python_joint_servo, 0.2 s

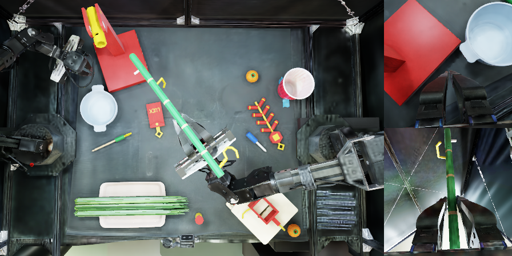R joints 17 10 18 -115 82 -60, 49 15 382, 76 58 30, -60 80 -4, 13. L joints 81 3 42 -40 61 131, 237 316 58, -24 -53 -82, -90 43 -1, 0. Camera -6 4 1005, 6 -2 -100, 0 -100 2
right.servo_j([0.299, 0.166, 0.307, -1.999, 1.431, -1.043])
right.gripper.move(0.013)
left.servo_j([1.416, 0.061, 0.731, -0.690, 1.057, 2.287])
left.gripper.move(0.000)

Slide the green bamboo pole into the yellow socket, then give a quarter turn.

right.gripper.move(0.000)
left.servo_j([1.408, 0.095, 0.759, -0.724, 1.017, 2.322])
